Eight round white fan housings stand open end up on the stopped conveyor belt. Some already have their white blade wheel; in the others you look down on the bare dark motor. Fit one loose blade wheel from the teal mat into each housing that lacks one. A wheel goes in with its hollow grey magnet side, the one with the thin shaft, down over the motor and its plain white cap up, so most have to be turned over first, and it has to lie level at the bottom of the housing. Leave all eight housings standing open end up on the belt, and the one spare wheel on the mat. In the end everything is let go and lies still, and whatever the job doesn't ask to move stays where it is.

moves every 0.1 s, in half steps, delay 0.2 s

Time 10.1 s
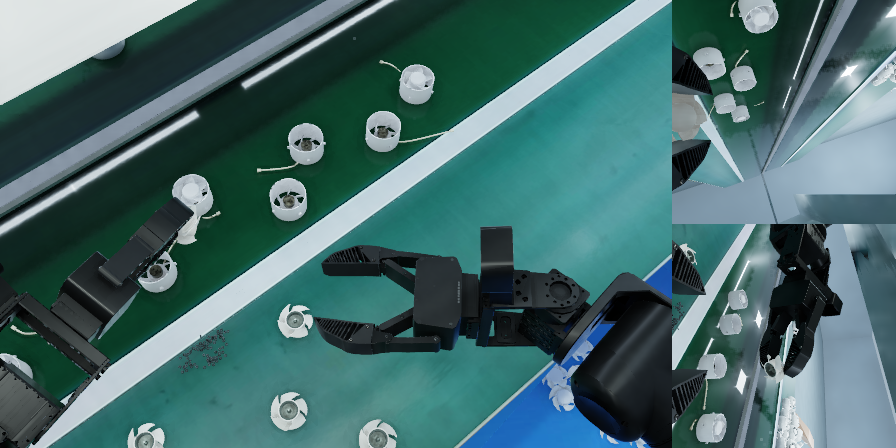C564 R497659298402517511513510599061e614645228 L460651322546528584551414501038e409638188

R471556423500504455500 L417532468491498557500
R472548434501502459500 L417534468491498555500e476460480
R474544443500502463500 L419534467491498555500e484466480
R482532465502502476500 L419534467491496555500
R487520478501500486500 L423536468492498553500
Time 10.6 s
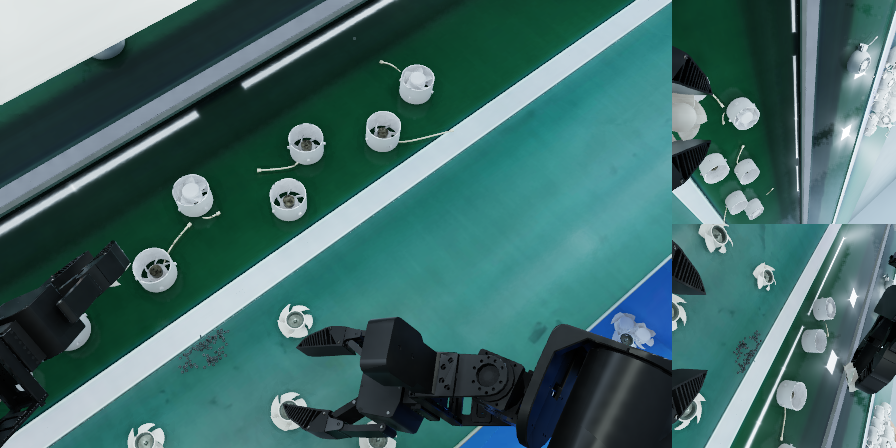C564 R491676281419557516520502598061e611646230 L438661313522554581587452509038e399624183

R497514493500502492500 L433536472491498547500
L442534476492498543500
L465526484495500530500
L484524488496500518500
L495512495498500508500
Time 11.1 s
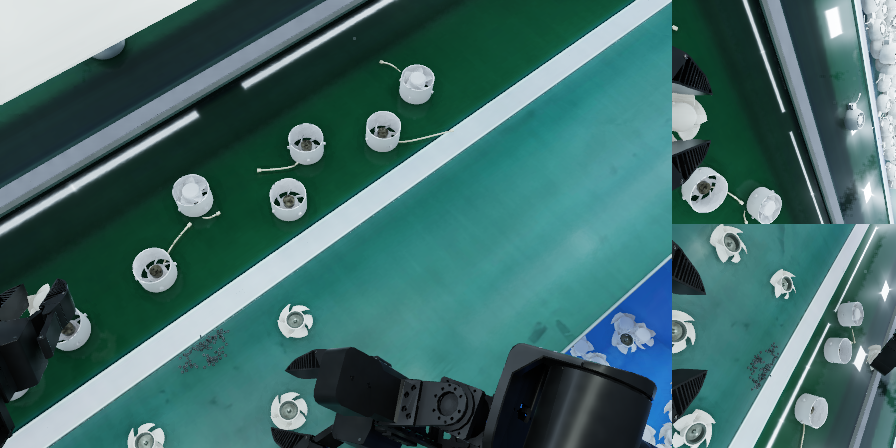C564 R489679277425564516521500598061e605649233 L419670306493563577599494514038e396618180

hold
hold
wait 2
R496518501500500500494 L500516502
R489538502500500500494 L501536502
R490548498498498500494 L502546499
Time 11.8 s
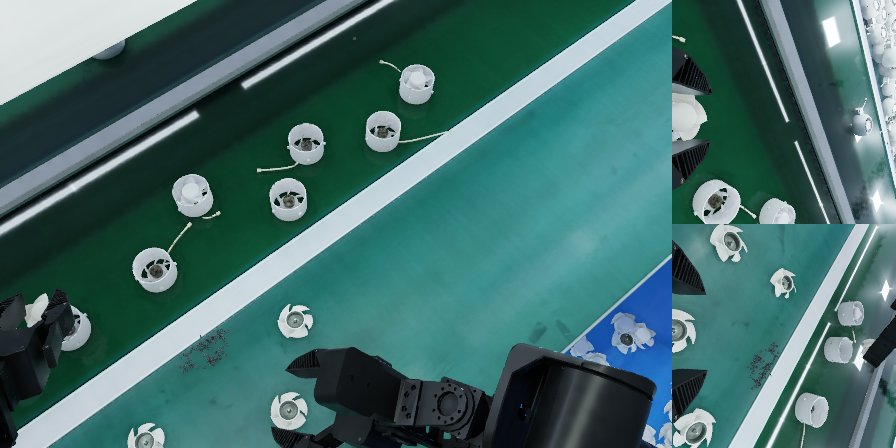C564 R488680277425564517522500598060e605649232 L418673305490564576599500513038e395617181

R492544498 L502542499
R496534499 L500532500
R499526498 L502524500
R499516498 L500514500
R501510496 L500508500
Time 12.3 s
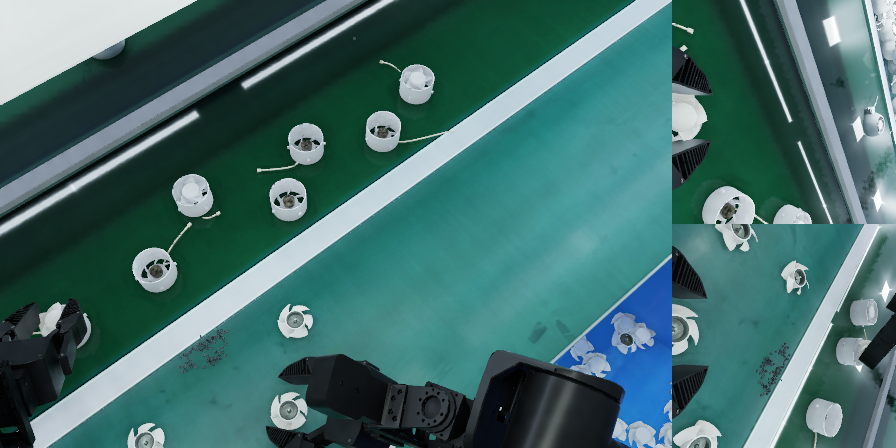C564 R486688278425564516521500598054e605649232 L418682306490564576599500513038e397620181

R500504498500500500494 L500504500500500500519
R500504498500500500494 L500502500500500500519
R502504499500500500488 L500502500500498500515
R502504499500500500488 L500502500500498500506
R500502500500500500488
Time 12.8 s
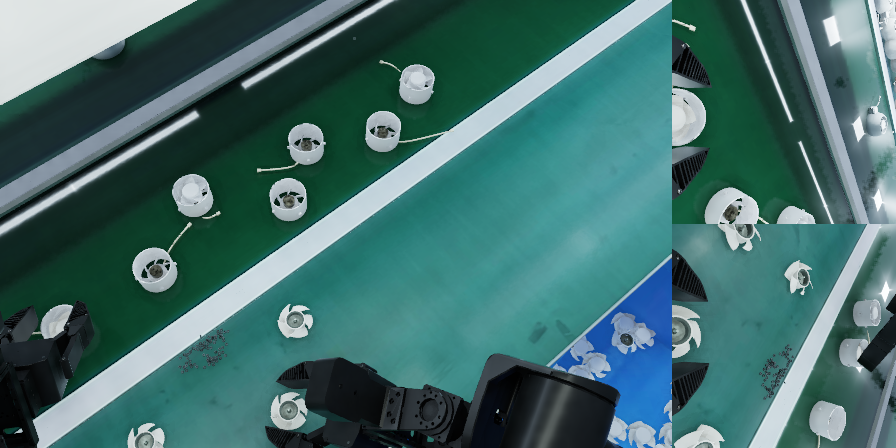C564 R486690277425564516521500598049e605649231 L419684306490564576599500513053e397621182

R500502500500500500488
R500502500500500500488
R500502500500500500494
R503482505500500500494 L503480503500500500505
R504462509500500498494 L509462504500500500505
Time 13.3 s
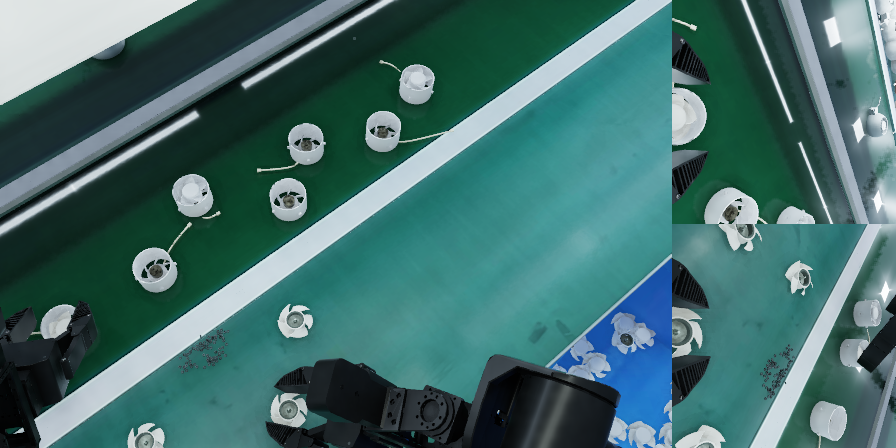C564 R486690277425564516521500598039e606649231 L419684306489564576599500514056e397621182

R509432531502498519504 L529440515505502481500
R514412546501494539500 L546434521508504459500
R534422564500496543500 L553434527511502451500
R534422572499496547500 L559440530512502449500
R539430579499498547500 L564444534511502445500
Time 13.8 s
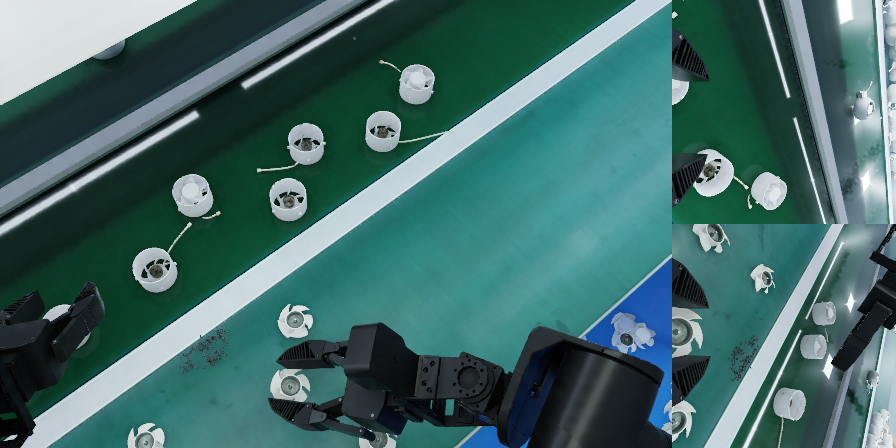C564 R488675283414549513517504599039e610646231 L426673308503563578597479512061e397621182

R539432581500498545500e484512490 L562446535511502445500
R534434582499496547500e463522502 L568452532510502447500e532548514
R531430585499496549500 L573456531511502445500e538554515
R532434590497498547500 L575456532511504445500
R532430590499498547500 L572458533511502445500
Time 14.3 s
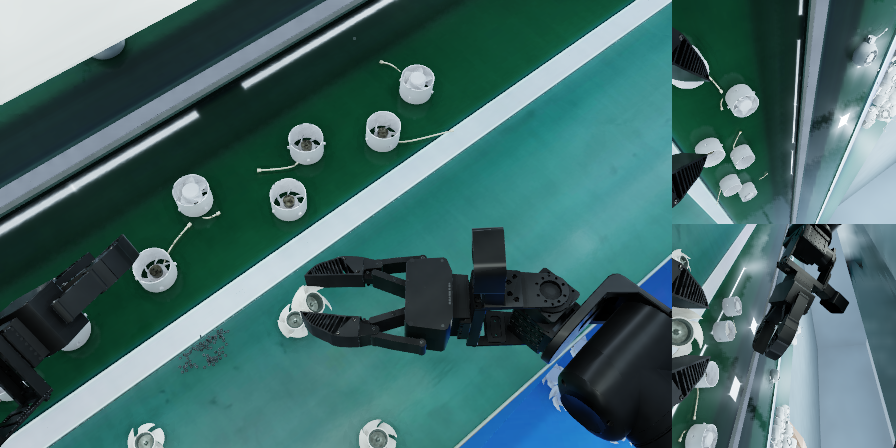C564 R496654301400505506507511599039e609647229 L444659316533545583575434506061e403630184

R528434591499496547500 L574460534511502445500
R524436592499496547500 L577462530511504445500
R511442585500498543500 L577462530511504445500
R503450577500498537500 L579464531509504445500
R491470549500498527500 L579466531509504445500
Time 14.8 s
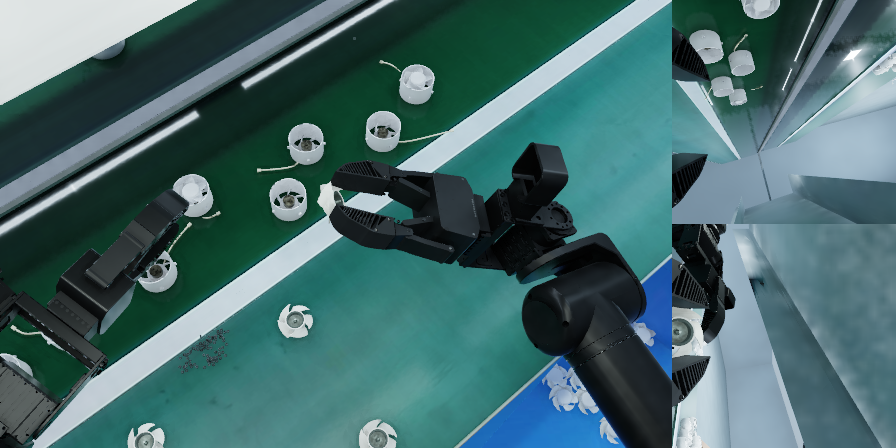C564 R502637322407462502497513599039e591651241 L464648325551514585533406496061e415643189

R481488526500500516500 L578466528509502445500e585548532
R487500511498500508500e489488522 L571472523508502450500e582540527
R499498506e512488517 L563474519508502457500
L544484512505502470500
L531490507503502480500
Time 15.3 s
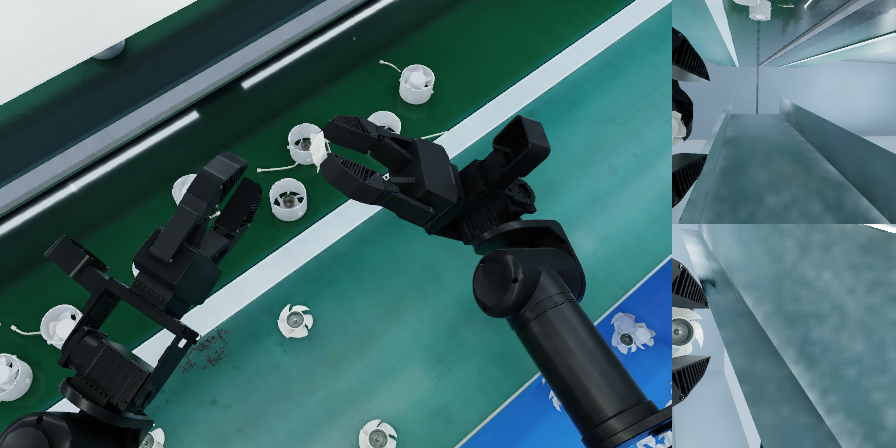C564 R500631331416446501493513599039e578648251 L483639331552481583485402487061e434655197

L511494505502500490500e498500508
L504498501e489496504
hold
hold
hold
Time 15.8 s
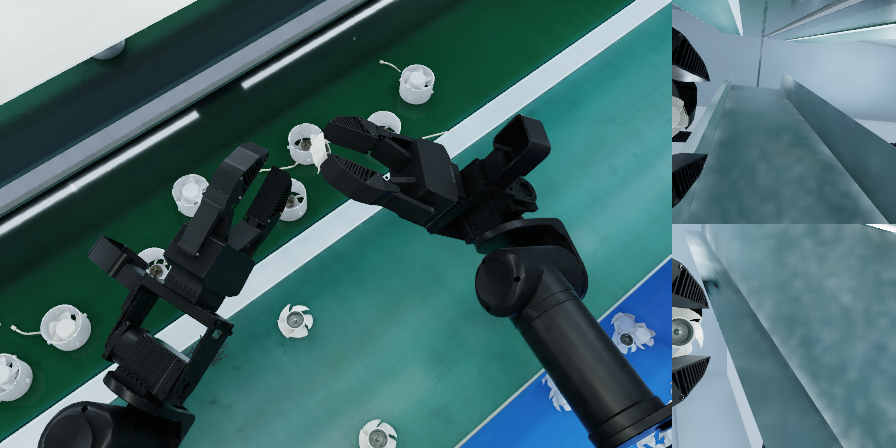C564 R500631331416446501493512599039e580648252 L488638333550473583473405485061e439656199

hold
L518494502500500500494
L536488504500500500494
L547484503500502500495
L542486504e501500515
L530488503e490498514
L525490500
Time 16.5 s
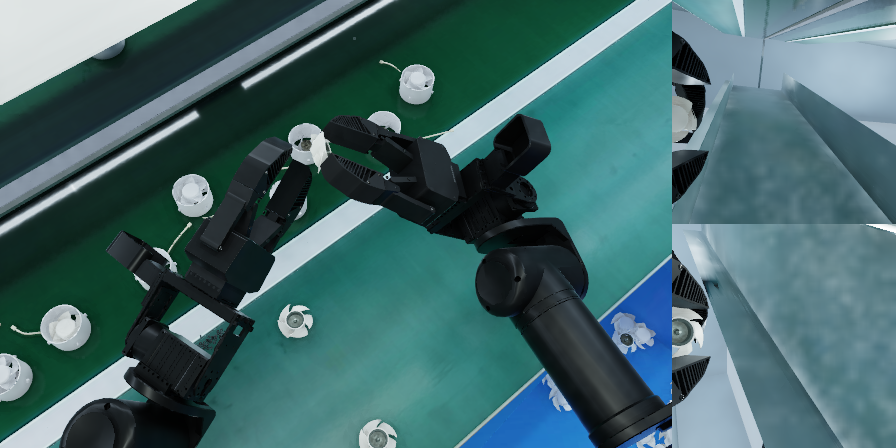C564 R500631331416446501493512599039e580648252 L494636334550474583473405486056e441657200

L514494501
L508496502
L504498501500500500494e484496507
L504498499500500500494e478494507
L504498499502500500488
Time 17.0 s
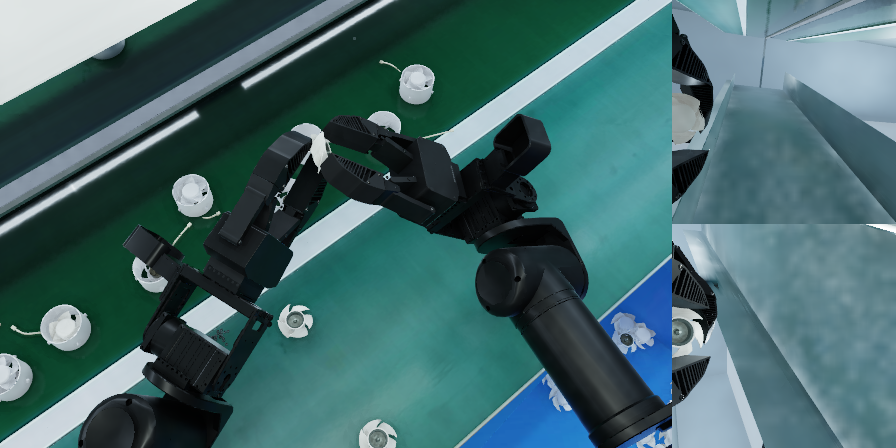C564 R500631331416446501493512599039e580648252 L499635334550473582473405486054e441657202

L502498499502500500488
L500500500500500500488
L500500500500500500488
L500500500500500500488
L500500500500500500488
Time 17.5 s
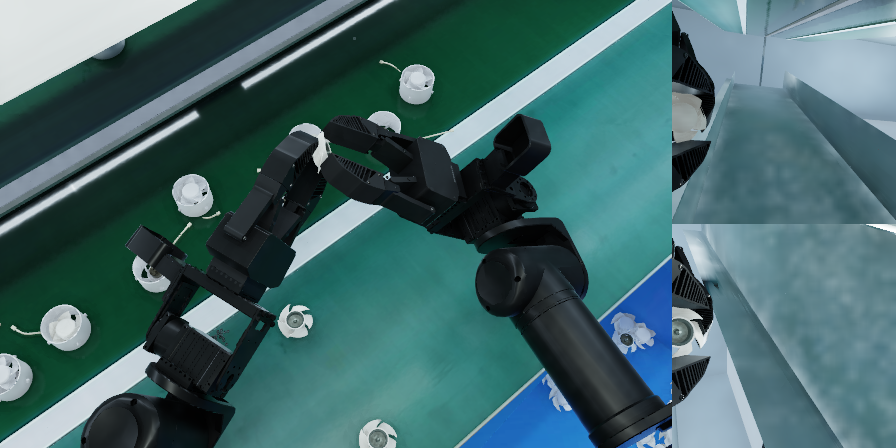C564 R500631331416446501493512599039e580648252 L499634334550473582473405485039e438656203

L500500500500500500494
R500500500500500500523 L500502500500500500494
R500500500500500500523 L500502500500500500494
R516504493500500500518 L480508497500500500504
R531510489500500500507e532498495 L460516495
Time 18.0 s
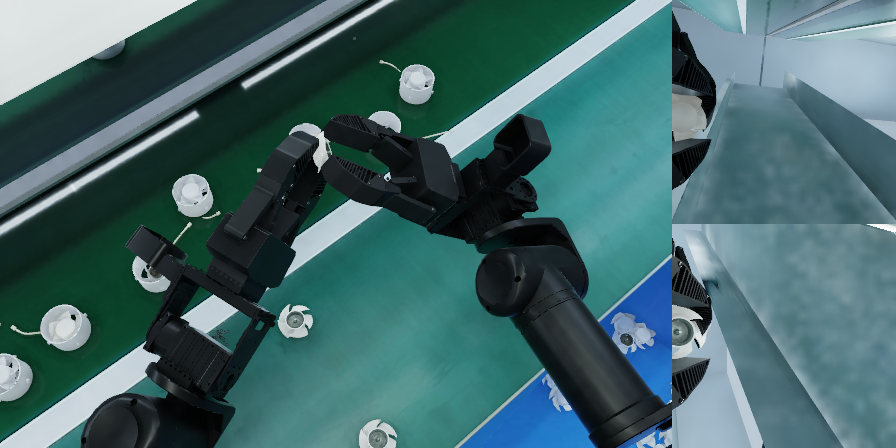C564 R500631331416446501493512599048e581648251 L499634334550473582473405485037e437656203

R520540474499504477500e572502474 L442528495498500526500
R498566456496510454500 L438532494496502551500
R488570446496512448500 L432528492498502559500
R477572441496510446500 L434530491499502564500
R472568442497510444500 L435532489499502564500
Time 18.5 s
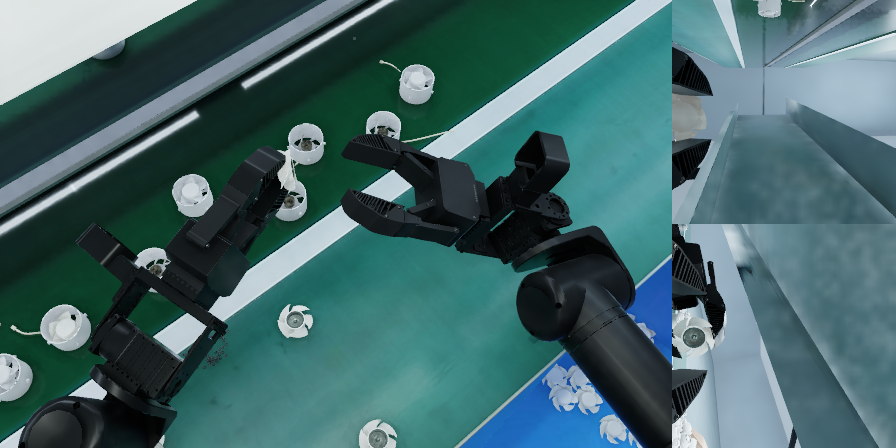C564 R504641327406466508503515599061e595647246 L488641333556487582495401488037e425651201

R470568444495512443500 L435532489498504563500
R468564445494510445500 L435536489498504563500
R466564445496510446500 L437534489499502564500
R467562449497510444500e500496508 L439534490498502563500
R466560451496510446500e473510520 L439536488498504561500
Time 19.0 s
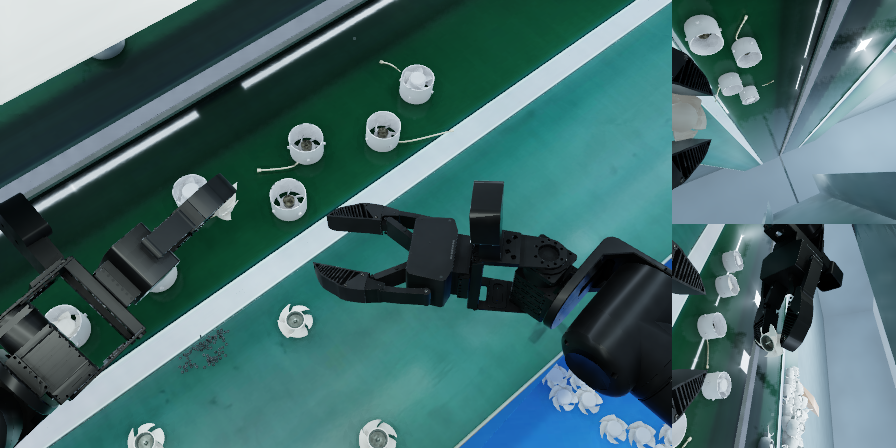C564 R497661315404519522524513596061e613642239 L471651330555523580551415489037e406637201

R468548462498510454500 L439536490499504564500
R471546466497508458500 L441538490498504563500e475464511
R480532479499506471500 L447540490498504561500e482474514
R485518486500502482500 L445540491498504561500
R497510495500502490500 L457540490497504555500
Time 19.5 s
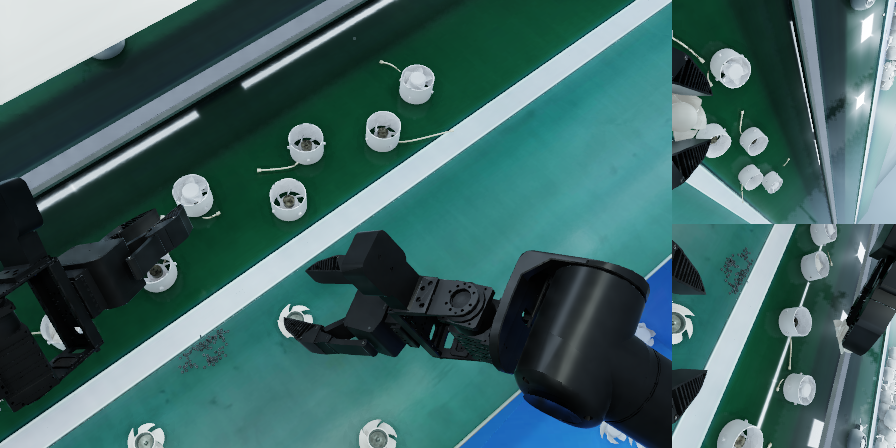C564 R491678306426560529538502592061e606643245 L455663327534553578590458489037e396625203

R495500497 L464536494497504547500
L481528493499504533500
L490518498499502520500
L499510498500500510500
hold
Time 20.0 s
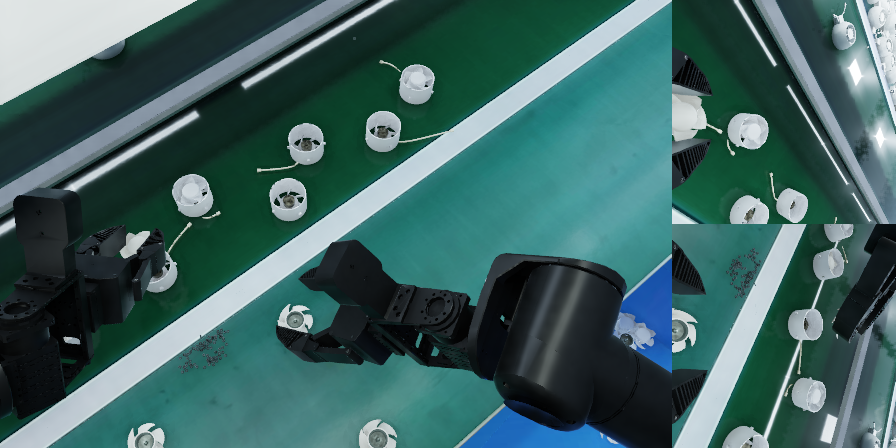C564 R490679305430564530539499592061e602644247 L445672325511564576599498487037e394621207

hold
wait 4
R495518503500498502494 L501518502
R489536504500498502494 L503538503
R493548503499500498494 L502548499
R494544501 L500546498
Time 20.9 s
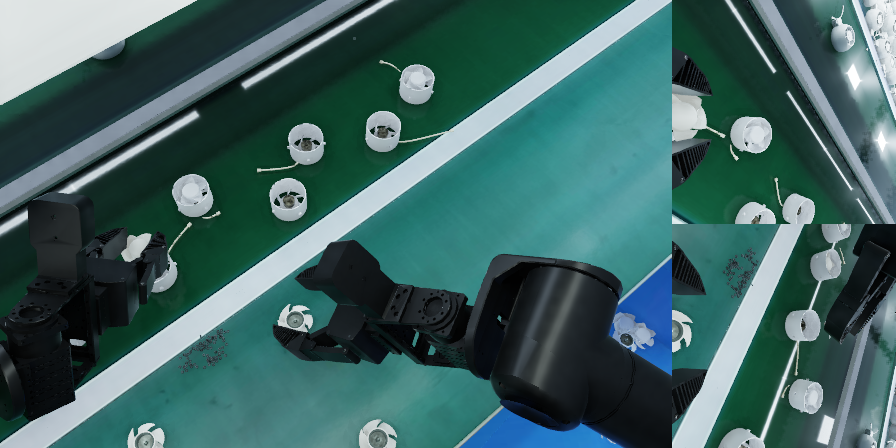C564 R489681305429563530539499592059e602644246 L445674325509563577599501487037e395623208

R495534497 L500536498
R499526496 L500526498
R499516498 L499516498
R500510498 L499510498
R500504498500500500494 L498506500498500500520
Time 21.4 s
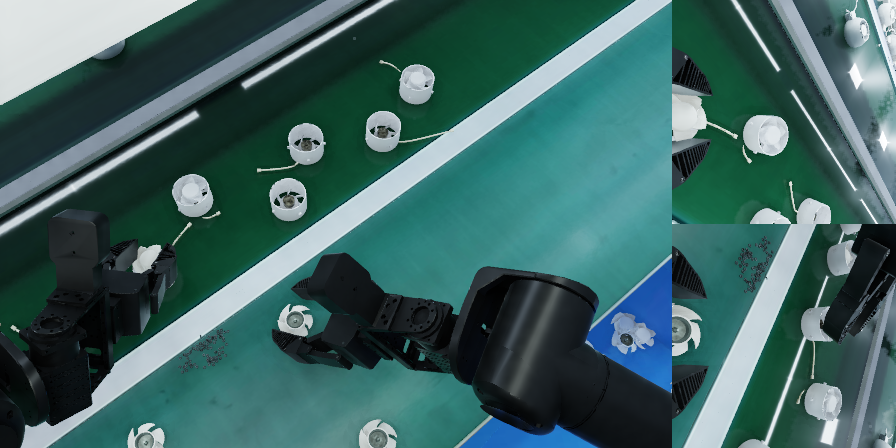C564 R488689306430564530539499592054e601645246 L445683325509564576599501487037e397627207

R500504498500500500494 L498506500498500500520
R500504498498500500488 L500504500500500500516
R500502498498500500488 L500502498500500500506
R500502500500500500488
R500500500500500500488
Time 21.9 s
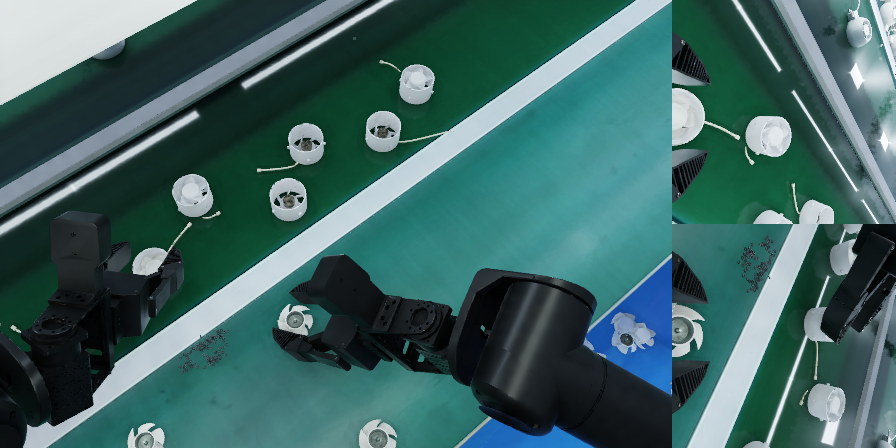C564 R488690306430565530539500592045e601645245 L445684325509564576599501487055e398627207

R500500500500500500488
R500500500500500500488
R500500500500500500494
R500500500500500500494
R500502500500500500494
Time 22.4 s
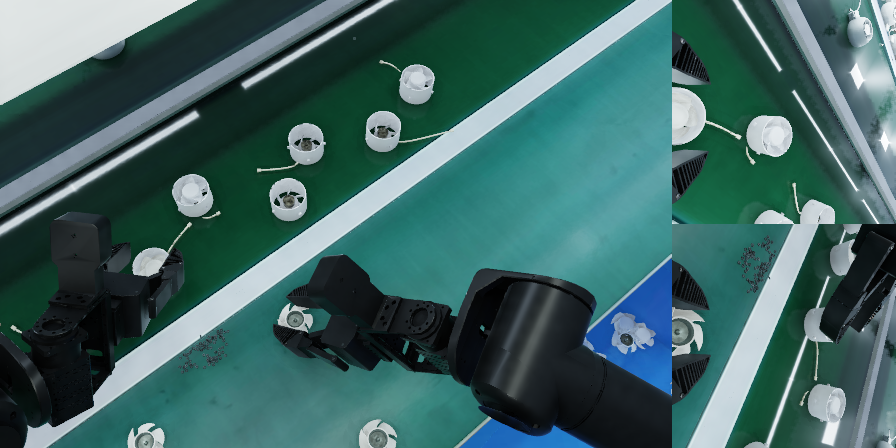C564 R488690306430565530539500592036e601645245 L445684325509564576599501487056e398627207

R501480502500500500504 L502480500500500500505
R505458505 L506458501500500500505
R510428519503494523500 L514440510502500476500
R516410528506488546500 L522434511503498451500
R537418535504488552500 L522438509505494444500
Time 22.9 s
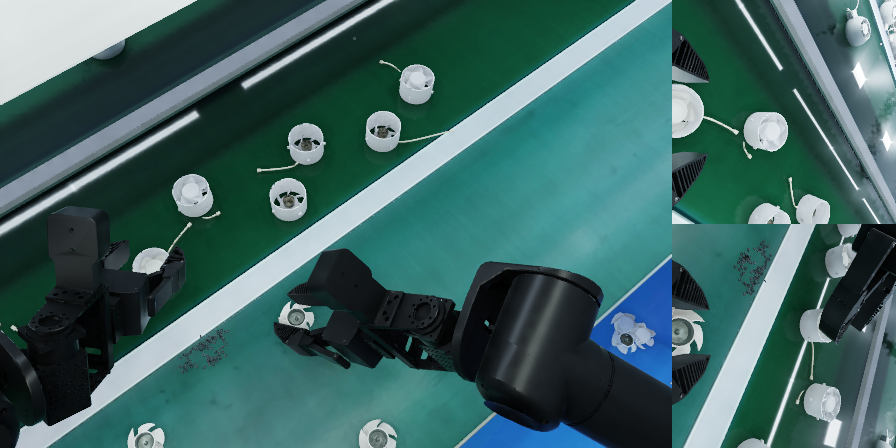C564 R488684306427562528537502593036e602645246 L447679325513564576599496487060e397626207

R537420535504488554500 L529444509504494441500
R541422545504490554500e505512468 L533448508502496439500
R538424546504488554500e478522478 L537448511504496439500e527540480
R538422550503490556500 L540452512502494439500e539552482
R539422554503490556500 L545452511502496437500
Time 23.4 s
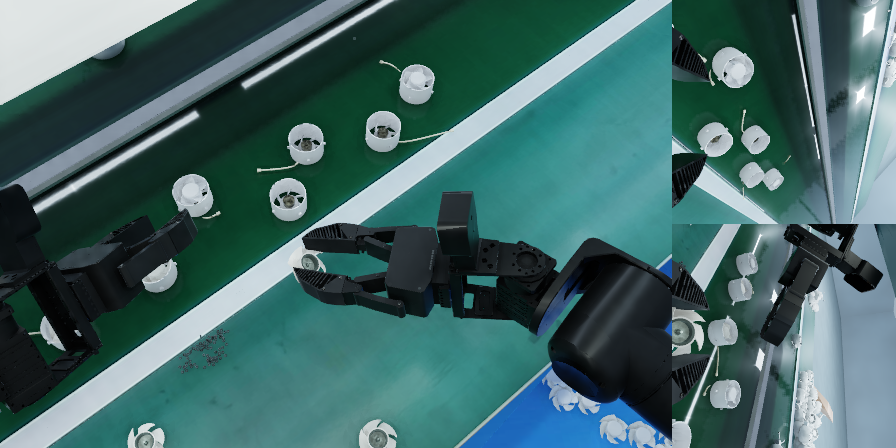C564 R494660314403516518520512597036e610643240 L457662327542546578583445488061e397626202

R534424555503488556500 L544454512504496439500
R531420559504488554500 L546458513502494439500
R520430556503490548500 L551460512502496437500
R508436551504492544500 L555462509502498437500
R490464533503494531500 L557466509500498438500
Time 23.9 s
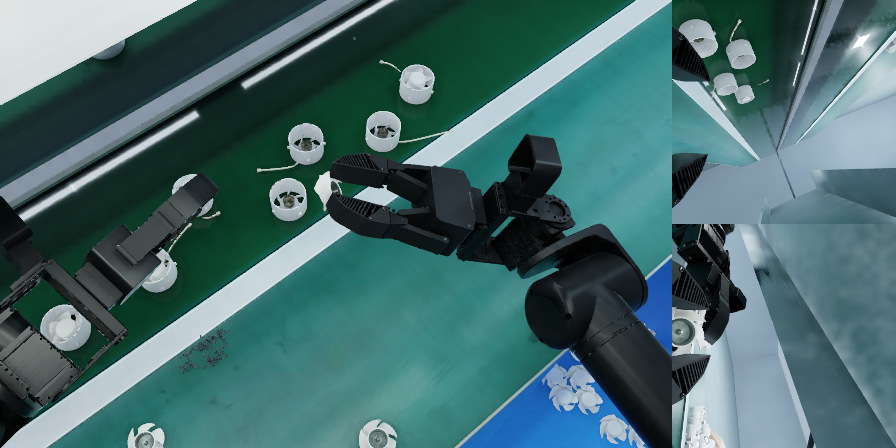C564 R502638325406465504499514599036e594648245 L470648330557514581539409488061e409640199

R481490518502498519500 L557464511502496439500e588556502
R488500507500500508500 L553472510503496445500e588550502
R497500503 L550478508502498449500
R503498503e518492510 L536488506500500465500
R504498501e520490511 L526494504499500479500
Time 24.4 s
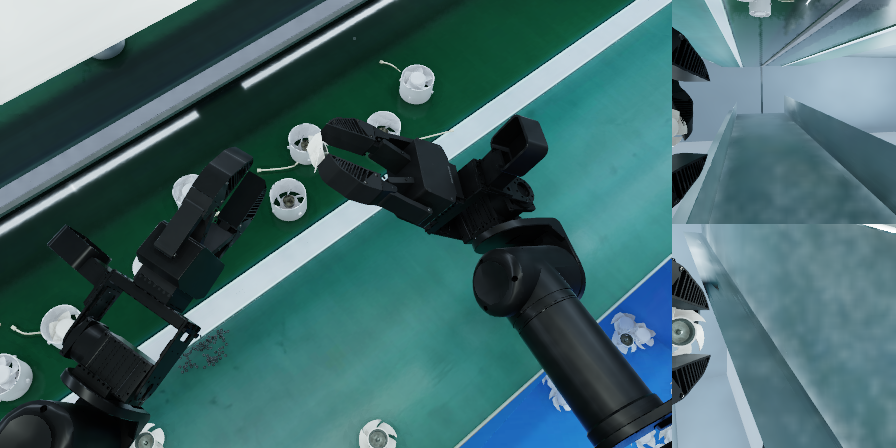C564 R499632331416446500492512599036e580647252 L484639332554480582486402485061e428652199

R499504498 L509498504500498490500
L506500501
hold
hold
hold
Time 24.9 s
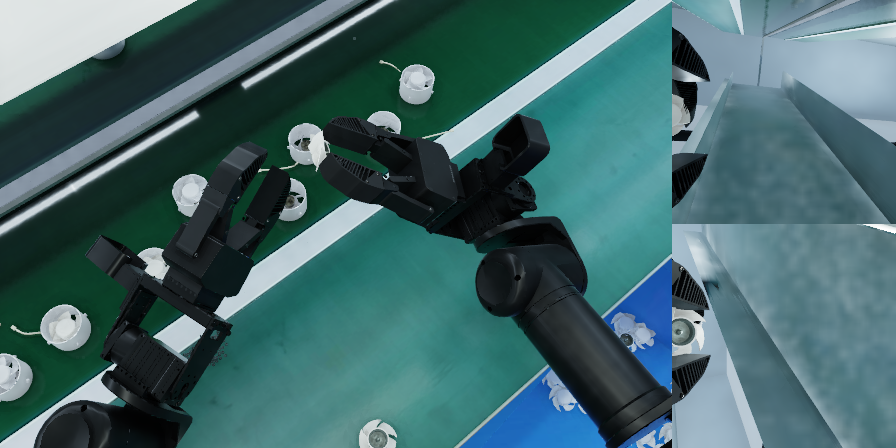C564 R500632331416446500493512599036e582646253 L488637333550473582473405485061e435655200

L520496503500500500494
L538492505500500500494
L546486505500502500495
L540484505
L530486503
L524490502e493498511
L514494501e485496511
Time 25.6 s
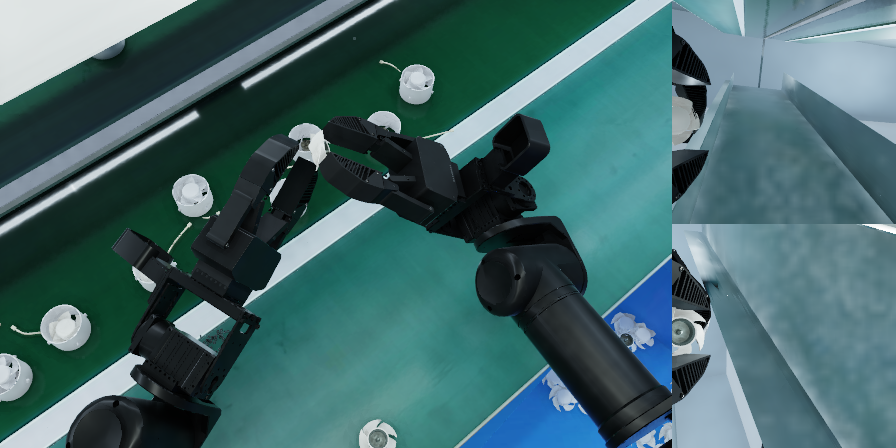C564 R500631331416446500493512599036e582646254 L496636334550473582473405486055e439657202

L511496498
L504496499500500500494
L502496500500500500494
L502498499502502500488e488496506
L502500499502502500488e488496506
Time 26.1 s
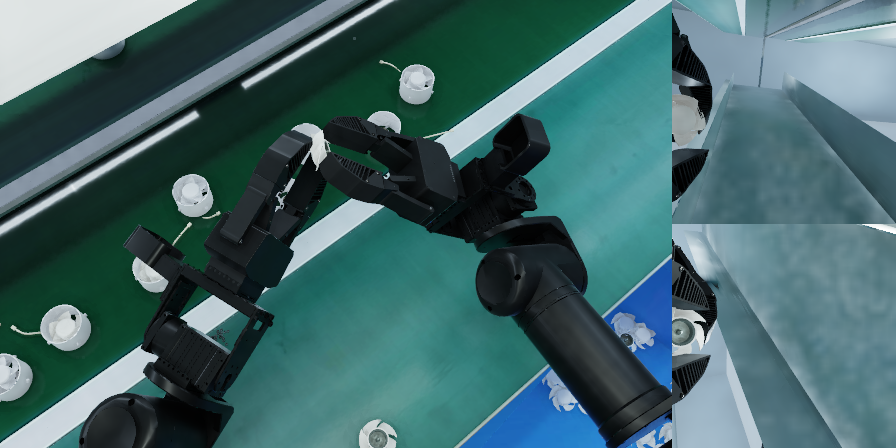C564 R500631331416446500493512599036e582646254 L498635334550473583473405486052e439656203

L500502500500500500488
L500502500498500500488
L500500500500500500488
L500500500500500500488
L500500500500500500494
